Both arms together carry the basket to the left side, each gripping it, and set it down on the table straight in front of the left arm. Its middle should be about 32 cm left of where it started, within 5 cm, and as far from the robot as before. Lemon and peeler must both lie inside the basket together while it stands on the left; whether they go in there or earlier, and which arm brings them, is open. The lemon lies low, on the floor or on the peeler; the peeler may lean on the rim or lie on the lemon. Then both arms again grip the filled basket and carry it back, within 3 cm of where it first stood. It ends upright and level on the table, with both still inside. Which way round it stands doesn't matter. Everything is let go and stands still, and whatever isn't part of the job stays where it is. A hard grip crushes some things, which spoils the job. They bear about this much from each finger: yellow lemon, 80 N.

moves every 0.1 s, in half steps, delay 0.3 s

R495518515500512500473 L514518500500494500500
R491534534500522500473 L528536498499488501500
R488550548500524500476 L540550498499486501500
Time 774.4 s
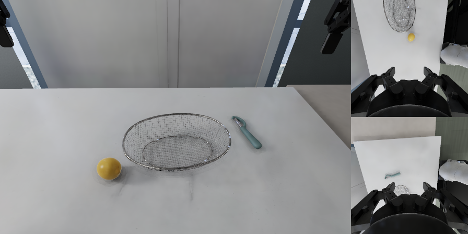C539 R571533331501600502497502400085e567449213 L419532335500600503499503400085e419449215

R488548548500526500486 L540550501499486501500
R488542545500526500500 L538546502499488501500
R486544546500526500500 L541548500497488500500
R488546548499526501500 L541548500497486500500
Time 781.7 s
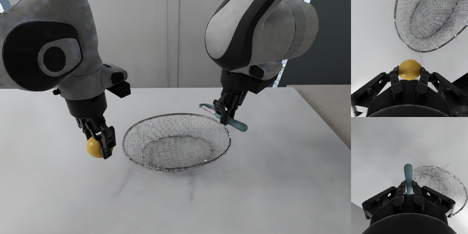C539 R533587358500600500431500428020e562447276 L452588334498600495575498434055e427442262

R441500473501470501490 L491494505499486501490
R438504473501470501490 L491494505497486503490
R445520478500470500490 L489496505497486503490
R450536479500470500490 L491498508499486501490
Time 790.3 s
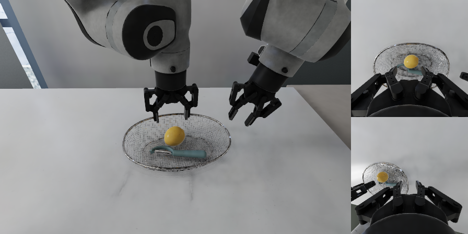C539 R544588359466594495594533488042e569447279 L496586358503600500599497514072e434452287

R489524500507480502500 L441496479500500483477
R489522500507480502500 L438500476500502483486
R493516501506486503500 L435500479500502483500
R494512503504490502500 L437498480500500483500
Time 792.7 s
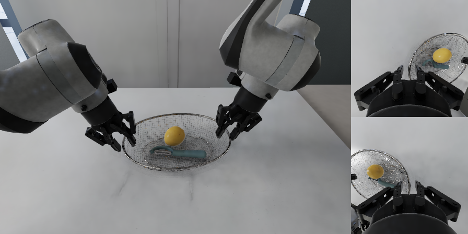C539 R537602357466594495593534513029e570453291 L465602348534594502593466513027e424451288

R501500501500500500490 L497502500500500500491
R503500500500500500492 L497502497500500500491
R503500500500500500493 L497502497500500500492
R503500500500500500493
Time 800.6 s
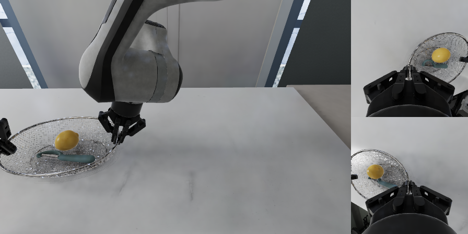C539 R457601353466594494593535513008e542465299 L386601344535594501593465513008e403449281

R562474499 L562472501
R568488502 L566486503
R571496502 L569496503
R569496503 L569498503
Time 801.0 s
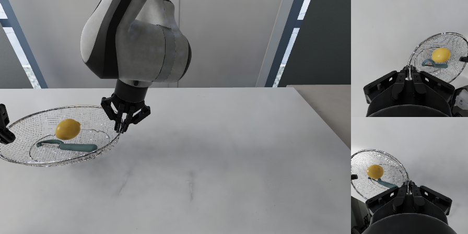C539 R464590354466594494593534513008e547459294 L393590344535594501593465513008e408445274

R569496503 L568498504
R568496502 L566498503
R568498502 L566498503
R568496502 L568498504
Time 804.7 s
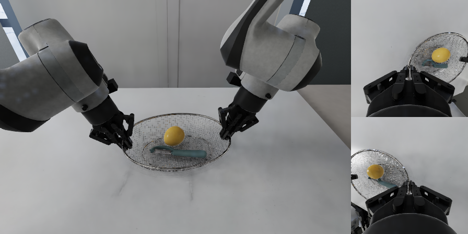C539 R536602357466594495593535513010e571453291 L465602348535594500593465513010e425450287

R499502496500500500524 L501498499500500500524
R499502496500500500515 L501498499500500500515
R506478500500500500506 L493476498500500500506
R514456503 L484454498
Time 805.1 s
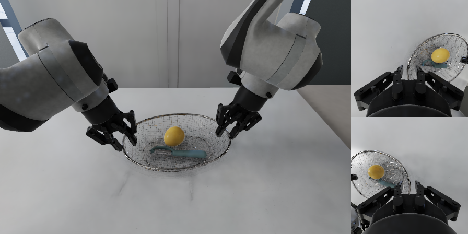C539 R537601358466594495593534513042e571453290 L465602348535594501593465513042e425450287

R520426500 L479428495
R520418498 L479418495
R514414498 L486414497
R509416497 L490414498
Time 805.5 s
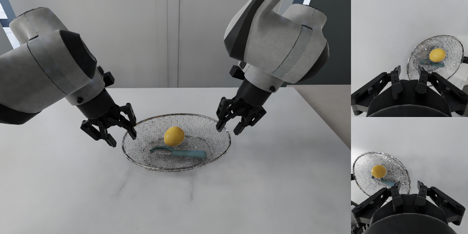C539 R539593358466594495593534513052e570449283 L463593348535594502593465513052e426447277

R503432497 L496432496
R503446497 L497448497
R503476497 L499478499
R503494497 L497494500
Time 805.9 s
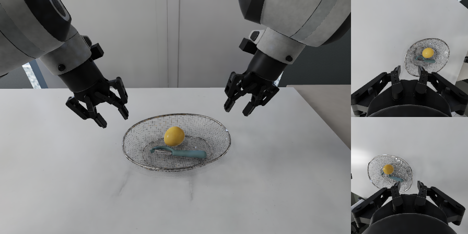C539 R541577358466594495593534513052e566445270 L461577348535594502593465513052e426442261

R501506499
R500504500
hold
hold
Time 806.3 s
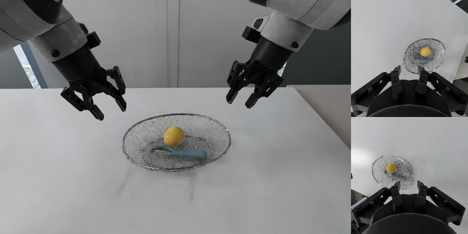C539 R541573358466594495593534513052e565443266 L461572348535594501593465514052e427442255

hold
hold
hold
hold
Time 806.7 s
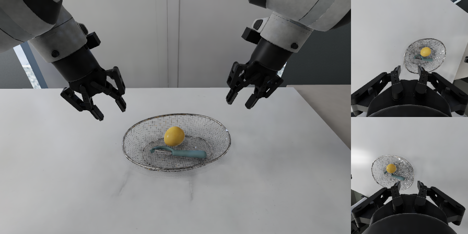C539 R541573358466594495593534513052e565443266 L460572348535594501593466513052e427442256

hold
hold
hold
hold
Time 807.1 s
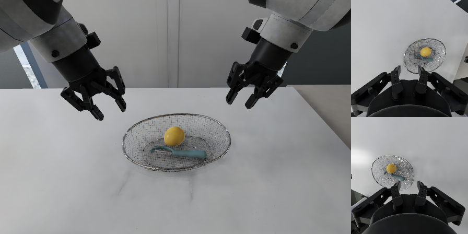C539 R541573358466594495593534513052e565443266 L460572348535594501593466513052e427442256

hold
hold
hold
hold
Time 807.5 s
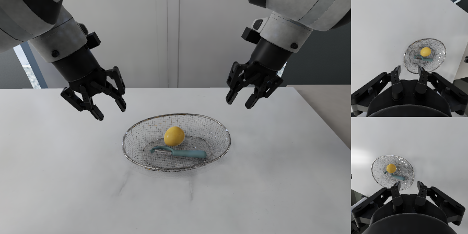C539 R541573358466594495593534513052e565443266 L460572348535594501593465513052e427442256

done
